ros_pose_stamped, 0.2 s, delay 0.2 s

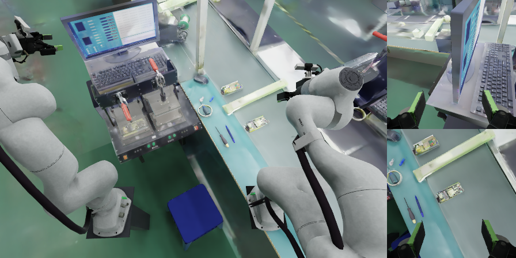R 346 -444 376, 45 1 -89, -2 -100 -2, 88. L 692 622 405, 66 -64 -40, -71 -69 -8, 88. Camera -179 0 1113, 47 -3 -88, -3 -100 1
right_pose: {position: {x: 0.3465, y: -0.4436, z: 0.3760}, orientation: {x: -0.972, y: 0.010, z: -0.233, w: 0.007}}
right_gripper: {position: 0.0876}
left_pose: {position: {x: 0.6916, y: 0.6224, z: 0.4053}, orientation: {x: 0.762, y: -0.346, z: 0.517, w: 0.182}}
left_gripper: {position: 0.0876}

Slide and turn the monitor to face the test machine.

left_pose: {position: {x: 0.6936, y: 0.6235, z: 0.4042}, orientation: {x: 0.762, y: -0.345, z: 0.517, w: 0.181}}
left_gripper: {position: 0.0874}
